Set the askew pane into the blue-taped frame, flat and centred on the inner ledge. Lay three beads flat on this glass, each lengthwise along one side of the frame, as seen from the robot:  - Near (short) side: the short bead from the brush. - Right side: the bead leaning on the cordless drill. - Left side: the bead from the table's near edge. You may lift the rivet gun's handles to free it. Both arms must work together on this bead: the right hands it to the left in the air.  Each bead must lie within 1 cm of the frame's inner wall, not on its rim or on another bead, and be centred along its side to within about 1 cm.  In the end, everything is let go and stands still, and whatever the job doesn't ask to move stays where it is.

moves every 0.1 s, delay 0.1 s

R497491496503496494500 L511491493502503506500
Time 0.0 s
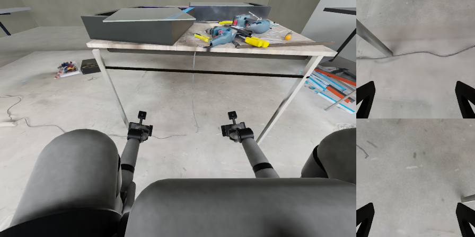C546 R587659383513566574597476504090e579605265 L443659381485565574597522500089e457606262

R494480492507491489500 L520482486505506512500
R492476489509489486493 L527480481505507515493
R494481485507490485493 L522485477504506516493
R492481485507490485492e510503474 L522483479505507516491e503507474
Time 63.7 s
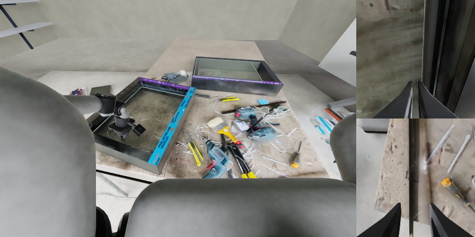C545 R632602293475597498496501600031e607495245 L428629341481596482467476409000e417529277

L488500509
L496504504
L501508502
L502509502
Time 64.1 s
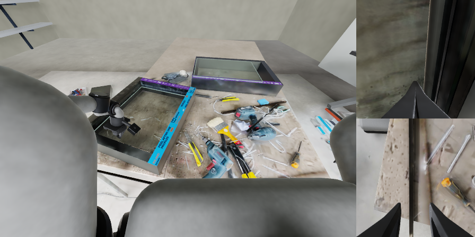C545 R632602293475597498496501600031e607495245 L424631342481597483467477408000e417531277

L500504499
L499499498
L499497497
L498497496
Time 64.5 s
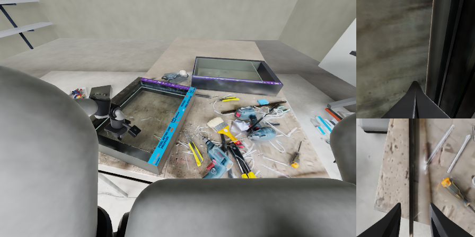C545 R632602293475597498496501600031e607495245 L424633341481597483467478408000e417532277

L499498494
L499498495
L500498497
L501497500
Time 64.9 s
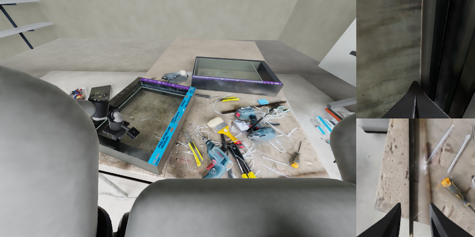C545 R632602293475597498496501600031e607495245 L423633339481597483467477408000e416531276

L502498501
L502498501
L502498501
L502497501
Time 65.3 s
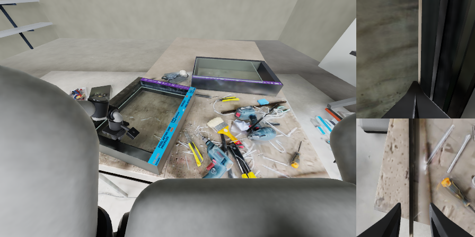C545 R632602293475597498496501600031e607495245 L423633339481597483467477409000e416531275

L502498501
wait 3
L502492504501501500500
L503484507
L504467511501500500522
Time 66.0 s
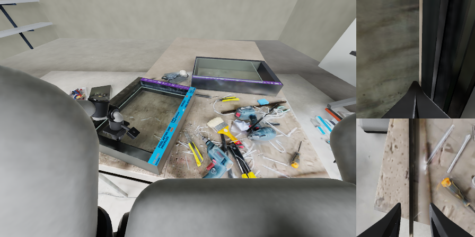C545 R632602293475597498496501600031e607495245 L424632340482597484466479409000e416529275

L503455510500500500522
L502447513501500500540
L501446513501500500526
L501467507500500500515
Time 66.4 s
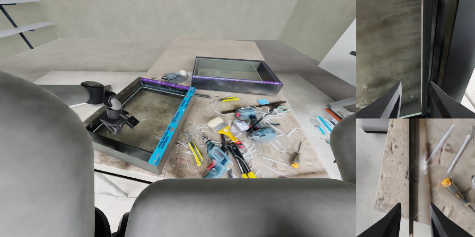C545 R632602293475597498496501600031e607495245 L425614344482597485465479409042e416523273

L500486502
L500498498
L500500496
L500500496
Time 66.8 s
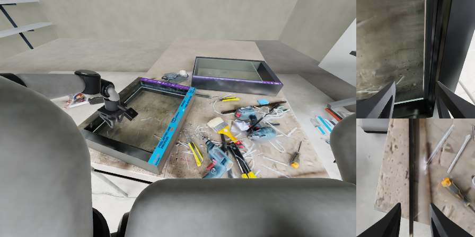C545 R632602293475597498496501600031e607495245 L425610347482597487465481408044e417521272

L500500496
L500500497
hold
hold
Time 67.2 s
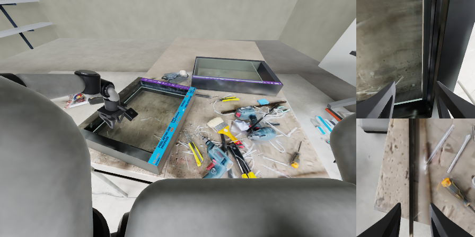C545 R632602293475597498496501600031e607495245 L425610346482597486465480408044e416521272

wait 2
R500502499 L508499497
R500504499 L516499494500502499500
R500505499 L529498490500505498500
R500507499 L536495489501506498500
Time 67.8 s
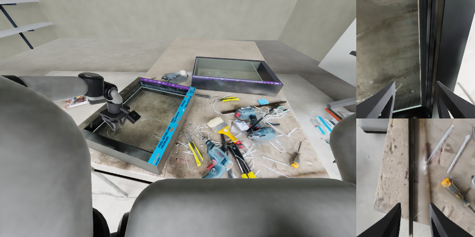C545 R631603293475597499495500600031e607496246 L432612342483597483462478410044e416520272

R501507499 L546493487501508497500
R502507498 L552492484501509497500
R502509498 L554493483502509497500
R502512498 L555494484502509496500
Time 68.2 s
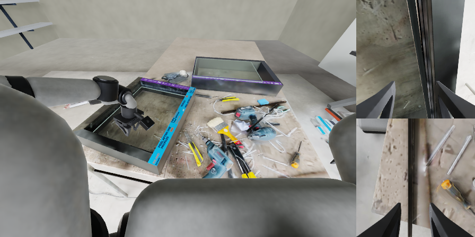C545 R632606293475597499495500600031e609498247 L454610332485598484449479416044e417519272

R501514497 L556494485502509496500
R501515497 L556494485502509496500
R501515497 L557495484502510496500
R501515497 L557496485502510496500
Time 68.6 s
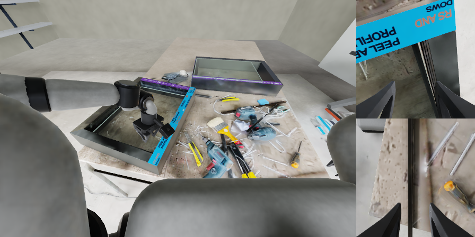C545 R632611293475597499495500600031e610500248 L473609325488598485440481422044e420520276

R501515497 L558497484501510496500
R502516497 L558497485502510496500
R501517497500501501500 L558499483502511496508
R501518497 L558500482501512496508
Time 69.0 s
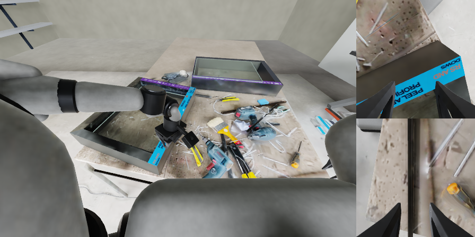C545 R632617293474597499496500600031e612504249 L495609317491599486429484431047e426524284

R500518496 L558501482501512495514
R499518497 L559502481501512495510
R501517496 L558504479500512495514
R502517496 L559504480500512495509
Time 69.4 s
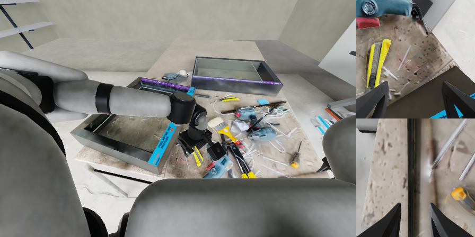C545 R632623292473596499496500600031e614508250 L518610308496599487418489444062e437530295

R501515497 L557505481501512495514e543514525
R500513498 L558505480501512496510e546513522
R501512499 L559505481501512495514
R502512499 L560504480500511494509
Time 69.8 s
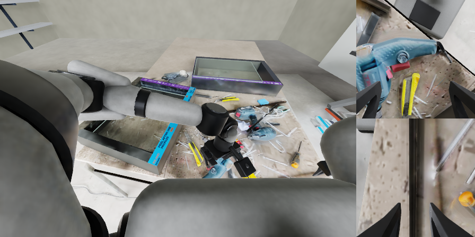C545 R632628291473596499496500600031e615512251 L539613300498599487410493458078e453537303

R502512499 L558508477500509495507
R501511500 L557510475501507496500
R502508500 L555511473501506496500
R502506501 L555510473501505496500
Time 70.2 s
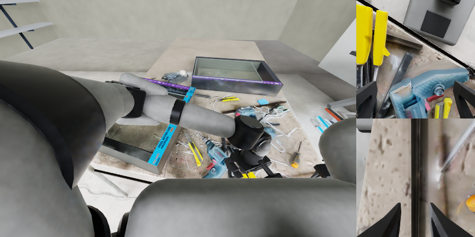C545 R631633290473596498496500600031e616515252 L559617290501599486405496468084e472545307

R502506501 L548509477501504497500
R502506501 L543506480501504496500
R501506500 L532504487501503497500
R502505501 L525503491501501497500
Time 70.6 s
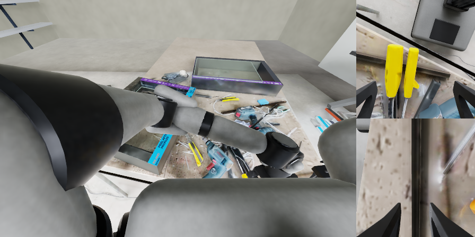C545 R631635290473596498496501600031e617516252 L574621282502599485404498473084e486550305

R502503502 L515500497
R503501502 L508499500
R503500501 L504499504
R502500501 L503499504
